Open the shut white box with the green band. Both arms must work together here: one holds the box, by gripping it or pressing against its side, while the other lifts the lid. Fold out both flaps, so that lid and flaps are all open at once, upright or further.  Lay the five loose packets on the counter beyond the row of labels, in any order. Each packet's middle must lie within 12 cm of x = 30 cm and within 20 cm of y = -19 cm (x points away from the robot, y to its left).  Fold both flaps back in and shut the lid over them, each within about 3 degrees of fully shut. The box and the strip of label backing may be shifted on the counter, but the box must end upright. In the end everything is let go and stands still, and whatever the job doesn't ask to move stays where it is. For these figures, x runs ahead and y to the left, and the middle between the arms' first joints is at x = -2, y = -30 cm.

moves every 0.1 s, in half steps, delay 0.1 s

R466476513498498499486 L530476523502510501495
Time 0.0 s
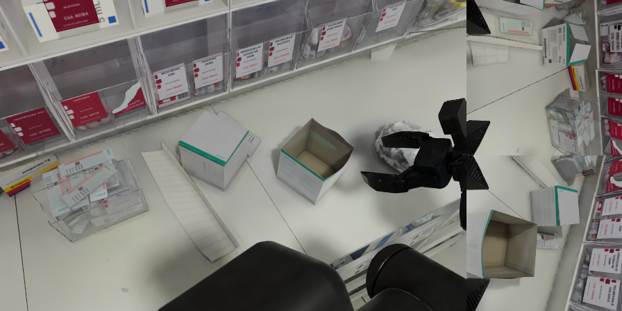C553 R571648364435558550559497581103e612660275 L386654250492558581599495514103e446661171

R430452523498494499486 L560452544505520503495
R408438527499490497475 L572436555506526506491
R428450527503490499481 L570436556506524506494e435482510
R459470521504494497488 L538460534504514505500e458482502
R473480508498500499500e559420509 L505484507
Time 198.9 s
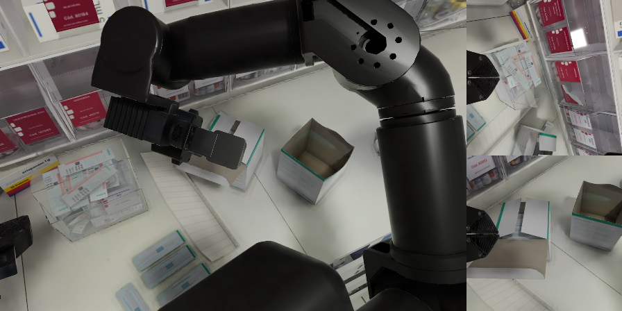C553 R488638363523582553468557425000e538559331 L426616308499561579600500501000e395598188

R493514476
R494514474
R494514474
R493514476
R493514476
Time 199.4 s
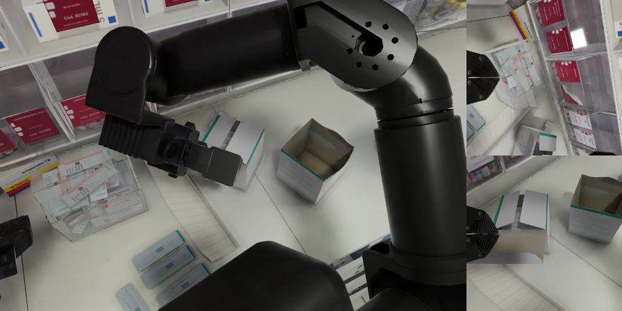C553 R486642358524582553468558425000e537559331 L426616308499561579600500501000e395598188

R493516476
R492518477e498510508
R493520480e497514510
R494526481
R494524485
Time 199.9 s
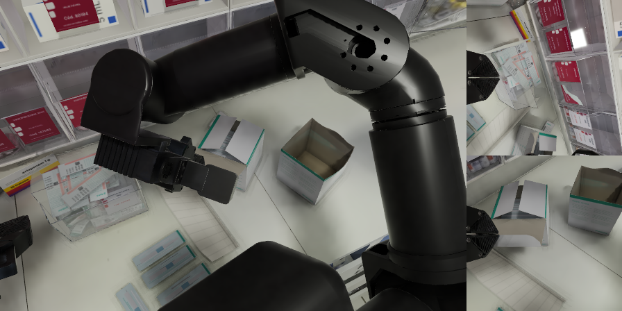C553 R485646354523582553467558425000e535561331 L426616308499561579600500501000e395598188

R494526485
R494528485
R494528485
R495528488
R496526491e497520514
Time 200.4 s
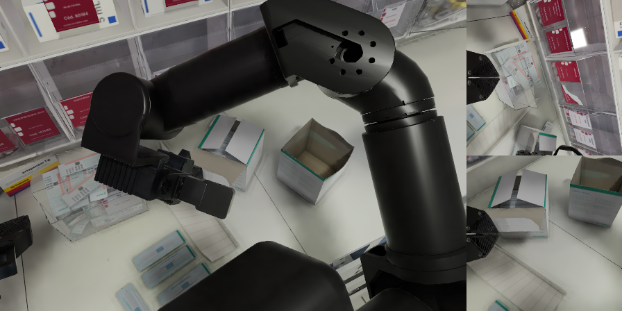C553 R484652351523582553468558425000e533563332 L426616308499561579600500501000e395598188

R498524492e499522515
R502514501
R507504513
R512482532
R519466545
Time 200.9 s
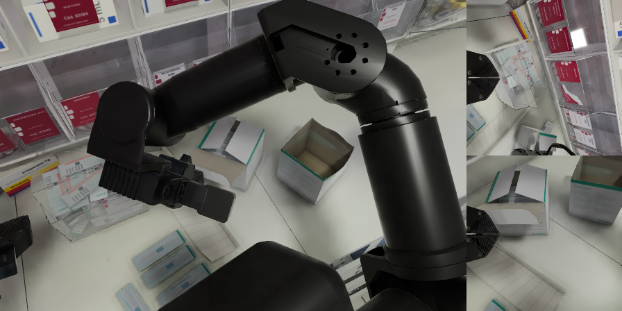C553 R485654353523582553469558424000e535565334 L426616308499561579600500501000e395598188

R521456553
R520454552
R520454552
R522456551
R516476541
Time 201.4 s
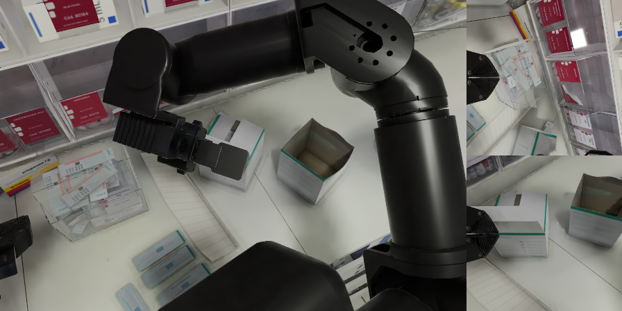C553 R490643366523582552469557424000e540564336 L426616308499561579600500501000e395598188

R512496532
R512508525
R511510522e507504504
R509510521e507502504
R512506525
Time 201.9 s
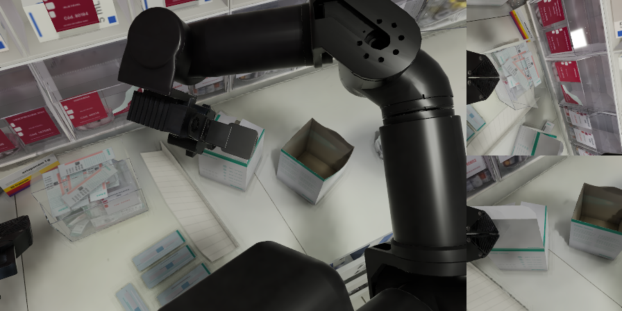C553 R493643373523582553468558425000e543565338 L426616308499561579600500501000e395598188

R512510525
R510512524
R509512521
R509512521
R507512520
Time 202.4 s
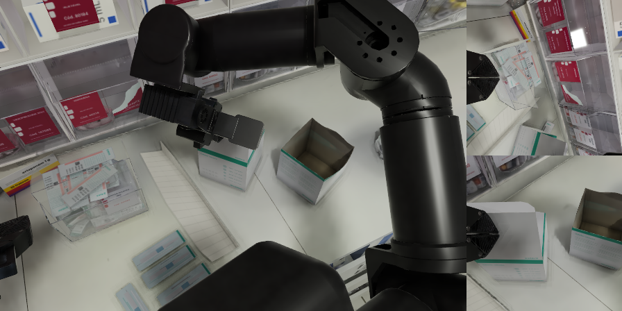C553 R496645379523581553468558425000e545568340 L426616308499561579600500501000e395598188

R507514520
R507514520
R508516518
R508518518
R508518518
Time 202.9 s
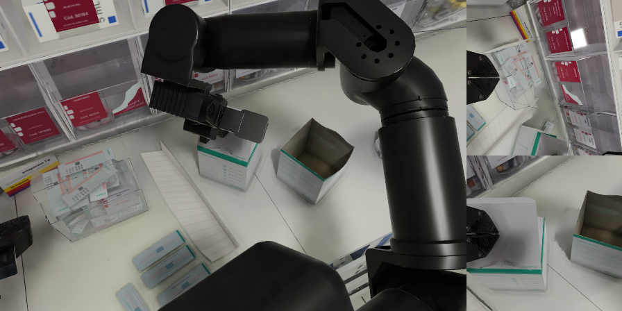C553 R499648385523581553468558425000e546572342 L426616308499561579600500501000e395598188

R508518518
R508518518
R507518517
R507518517e501504503
R507520517e502502501
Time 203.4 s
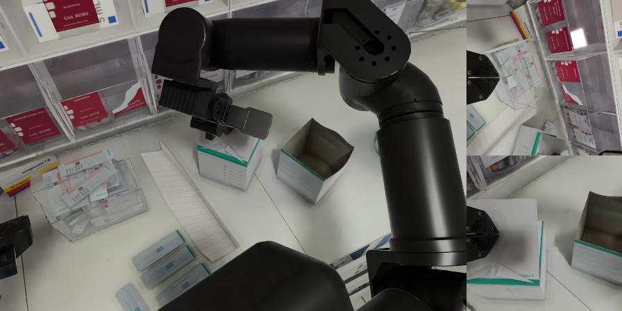C553 R501653390523582552468557425000e547576344 L426616308499561579600500501000e395598188

R509514521
R509516521
R508518518
R508520518
R508520518
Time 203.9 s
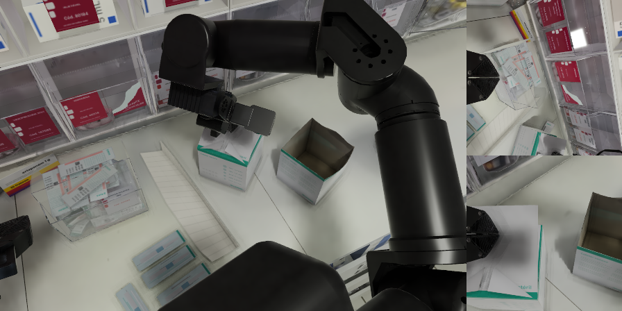C553 R503656396523581553468558425000e547578345 L426616308499561579600500501000e395598188

R508520515e500500500
R506522515e499494497
R505518516
R507522513
R504526509
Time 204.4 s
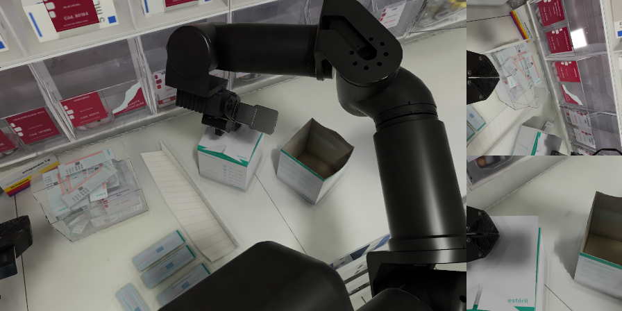C553 R505661400524581553468558425000e547580346 L426616308499561579600500501000e395598188

R502528508
R502528508e498498499
R502528508e496494498
R503512506
R502506501
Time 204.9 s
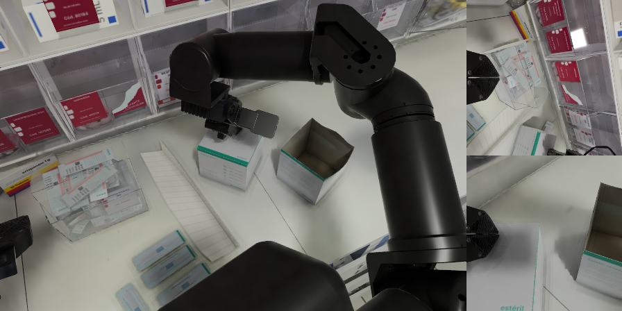C553 R506666402523582553468558425000e549580346 L426616308499561579600500501000e395598188

R506468472499500506527
R512430445499500511527
R515402442502500513540
R515398442503500511535
R515400442501500510540e555422457
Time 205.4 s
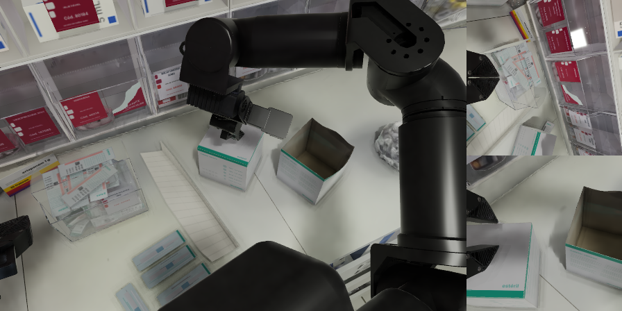C553 R509651390518584552463554424041e558570343 L426616308499561579600500501000e395598188

R515400442500498512539e554424452
R510438469502500508527
R504476493503500504514
R503500499501500498505
hold
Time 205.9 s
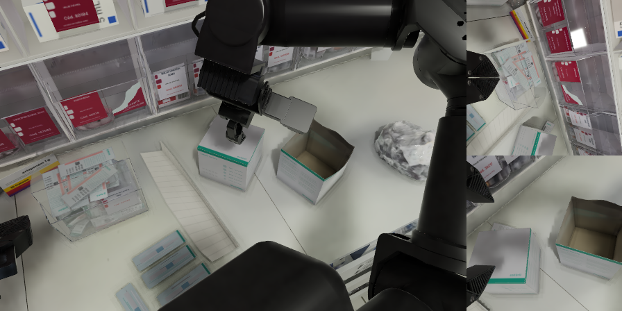C553 R511638383513584552461553425080e566560337 L426616308499561579600500501000e395598188

hold
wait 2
L500500500500500500540
L500500500500500500540
L500500500500500500540
L500500500500500500540
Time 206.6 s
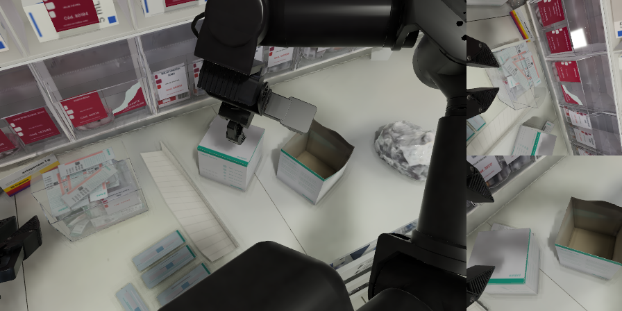C553 R511638382513584552461553425080e566560336 L426616308499561579600500501038e395598188

L500500500500500500540
L500500500500500500530
L500500500500500500516
L500500500500500500506
hold
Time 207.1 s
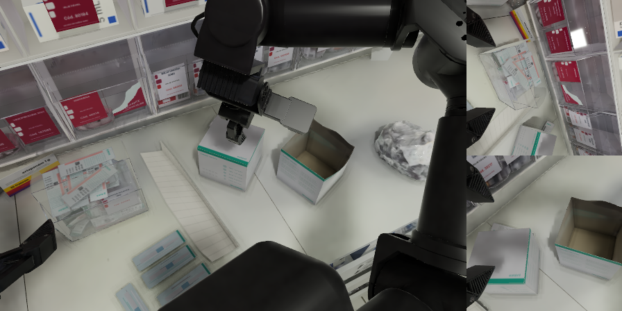C553 R511638382513584552461553425080e566560336 L426616308499561579600500501080e395598188

hold
hold
hold
hold
hold
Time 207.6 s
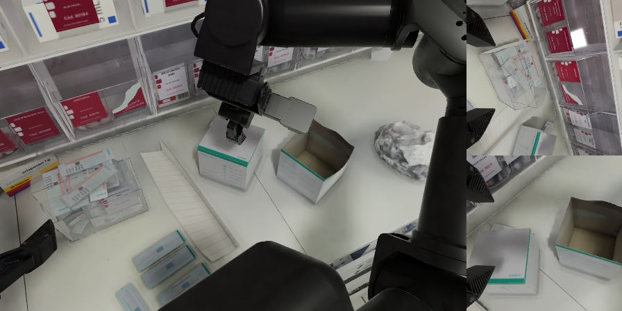C553 R511638382513584552461553425080e566560336 L426616308499561579600500501080e395598188

hold
hold
hold
hold
hold
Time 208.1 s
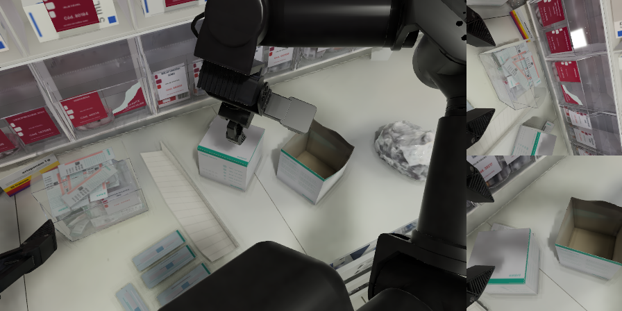C553 R511638382513584552461553425080e566560336 L426616308499561579600500501080e395598188

hold
hold
hold
hold
hold
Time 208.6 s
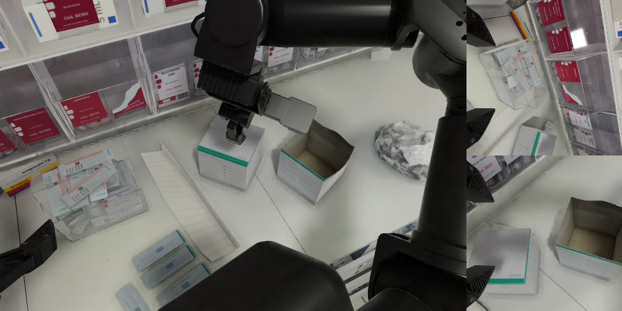C553 R511638382513584552461553425080e566560336 L426616308499561579600500501080e395598188

done
